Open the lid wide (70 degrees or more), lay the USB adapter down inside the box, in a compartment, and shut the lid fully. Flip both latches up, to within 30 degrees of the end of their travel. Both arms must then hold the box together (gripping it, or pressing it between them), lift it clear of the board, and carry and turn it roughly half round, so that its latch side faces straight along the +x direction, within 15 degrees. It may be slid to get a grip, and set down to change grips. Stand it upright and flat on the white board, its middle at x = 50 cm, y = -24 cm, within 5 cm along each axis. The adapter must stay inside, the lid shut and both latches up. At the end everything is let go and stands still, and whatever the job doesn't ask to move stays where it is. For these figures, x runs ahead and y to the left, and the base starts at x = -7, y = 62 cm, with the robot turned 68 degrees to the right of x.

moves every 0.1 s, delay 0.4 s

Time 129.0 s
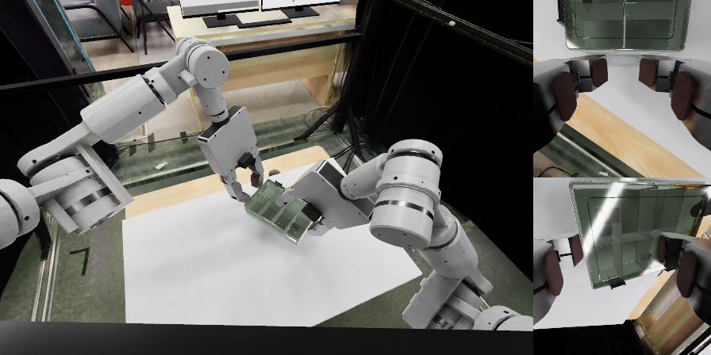C551 R521666348475590535428458555101e593630287 L487670371525597494443509418040e405587323 E500550

R507499509500495501500e505500500 L504500500500494500500
R508499511500493501500e505500500 L505500500499493500500
R508500511500493500500 L506500500500493500500
R508499512500493500500 L506499500500492499500
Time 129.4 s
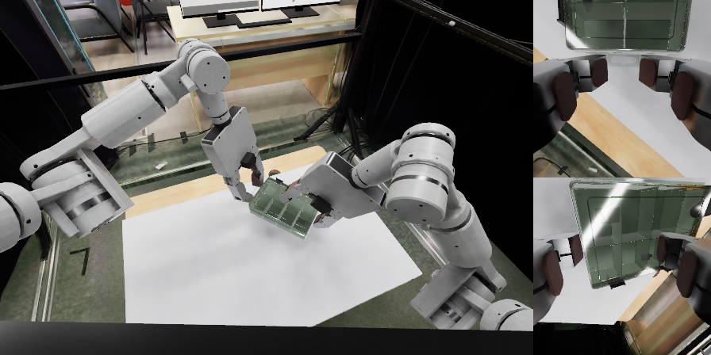C551 R525666352471590532422458547101e599629289 L489670371525597497453509412040e405589323 E500550

R507499509500495500500 L505500499500494499500
R507499510500495500500 L505500500500494500500
R507499511500493500500e504497504 L506500500500493500500e502499500
R508499512500493500500e504497504 L507499500500492500500
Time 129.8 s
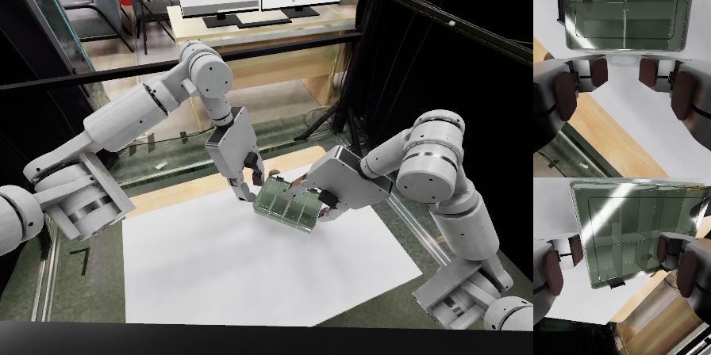C551 R528666356468590529418458538101e602628289 L491670372525597499462509408040e406591322 E500550

R507499511500493501500 L506500500500493500500
R506499509500496501500 L506500500500495500500
R506499509500495500500 L506500500500494500500
R507499511500493500500 L507499500500492500500
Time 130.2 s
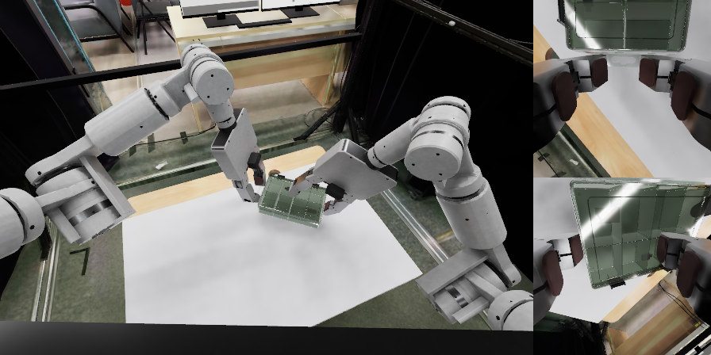C551 R532666361465590525414459530101e606626292 L493670372525597502472509404040e406592321 E500550

R508499512500493500500 L508499499499492499500
R508499512500493500500 L508499499499492499500
R506499509500495500500 L506500500500495500500
R506500509500495500500 L507500500500495500500
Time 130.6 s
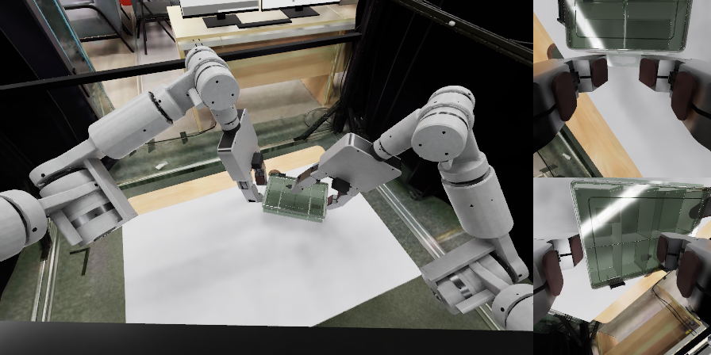C551 R534666364463590522412458521101e609624294 L494670372524597505482510402040e407593321 E500550

R506500511500493500500 L509499500500492500500
R508499512500493500500 L510499499500492500500
R508499512500493501500 L509500499500492500500
R505499508499495501500 L507499499500495499500
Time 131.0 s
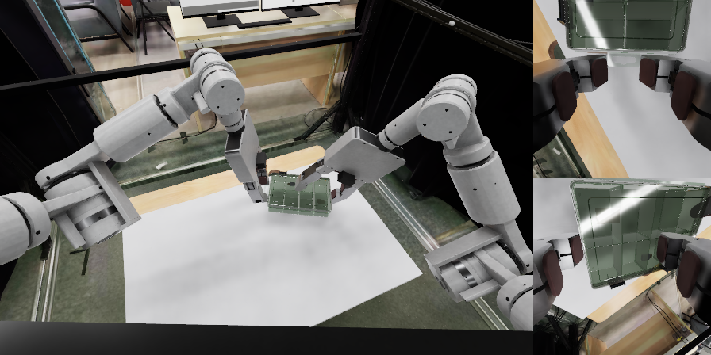C551 R538666369461590518410458512101e612620297 L497670372524597507492509401040e410594320 E500550

R505499509499495500500e496492508 L507499500500494499500e502498501
R506499511500493500500e495490509 L509500501500492500500e505496500
R505498512500493500500 L510500500500492500500
R506498512500493500500 L510499500500492500500
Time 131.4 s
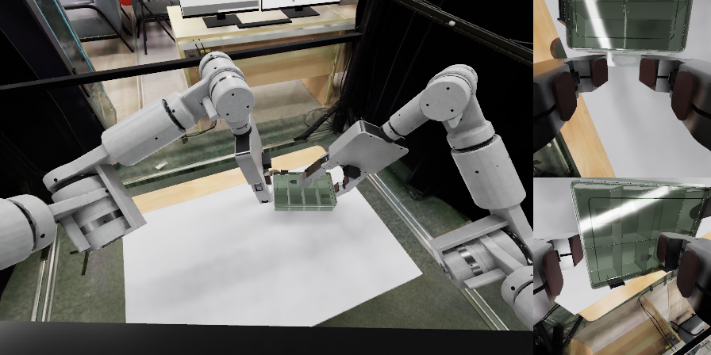C551 R541666373459590513409458502101e614615300 L500670372523597510503509400040e413594319 E500550

R504499508500495500500 L507499500500495500500
R504499508500495500500 L508499500500495500500
R506499510500493500500 L510499500500492500500
R507499512500493500500 L512499500500492500500
